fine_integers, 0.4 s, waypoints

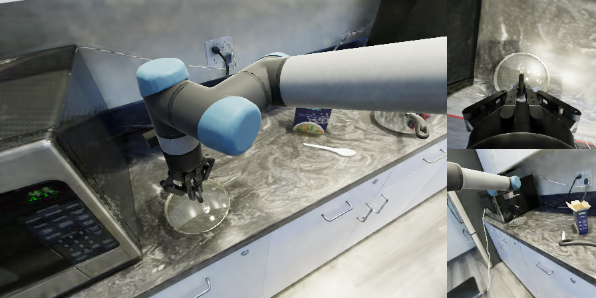R 669 411 76, 0 0 -100, 20 -98 0, 12. Camera 341 467 492, 68 -30 -67, -47 -88 -8
66919,41133,7595,31257,3141,53,1186

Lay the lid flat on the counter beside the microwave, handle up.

66874,41046,6905,31249,3144,22,0
